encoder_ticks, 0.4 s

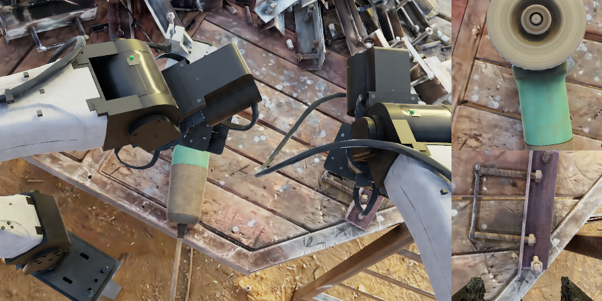R joints 30 90 71 -57 22 24, 313 -123 147, 37 -22 -90, 0 -97 23, 47. L joints -36 68 54 -57 -25 -47, 242 147 159, 48 18 -86, 28 -96 -4, 94. Camera 0 0 701, 38 11 -92, 49 -87 10
2389,3071,2856,1399,2299,2321,47,1644,2820,2661,1396,1761,1510,94

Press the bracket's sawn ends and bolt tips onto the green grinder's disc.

2359,3143,2881,1449,2314,2325,46,1581,2867,2626,1446,1688,1375,94
